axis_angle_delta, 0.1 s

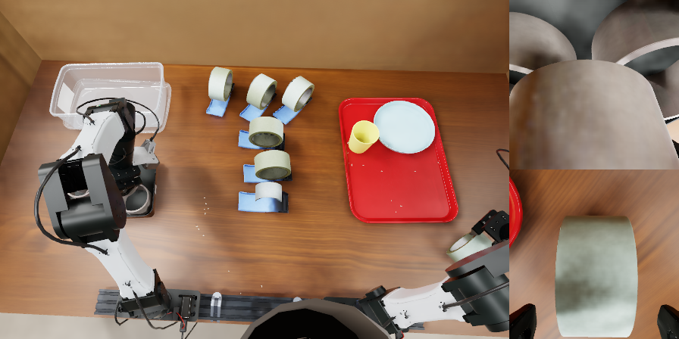R 168 -533 114, 1 -3 -100, -75 -66 1, 72. L 300 395 86, -26 34 -90, -80 -60 1, 80. Camera 0 13 908, 39 2 -92, 5 -100 0

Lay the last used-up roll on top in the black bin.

right position: -0.2 0.2 -1.2; rotation: 0.87 0.48 0.00 1.8; gripper: 7.3
left position: 0.0 0.1 -0.2; gripper: 4.0
